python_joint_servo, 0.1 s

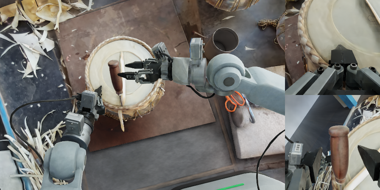R joints -18 78 -30 86 89 -29 12, 528 266 446, 34 87 -35, 59 -49 -64, 57. L joints 77 -17 -24 -101 -59 20 13, 516 366 341, 71 -33 -62, -43 -90 -1, 0. Camera 339 254 1081, 15 -4 -99, -24 -97 0
right.servo_j([-0.315, 1.353, -0.525, 1.509, 1.561, -0.507, 0.213])
right.gripper.move(0.057)
left.servo_j([1.349, -0.305, -0.425, -1.761, -1.038, 0.358, 0.223])
left.gripper.move(0.000)

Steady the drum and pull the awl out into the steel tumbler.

right.servo_j([-0.267, 1.403, -0.587, 1.425, 1.567, -0.464, 0.194])
right.gripper.move(0.056)
left.servo_j([1.349, -0.308, -0.408, -1.752, -1.028, 0.366, 0.224])
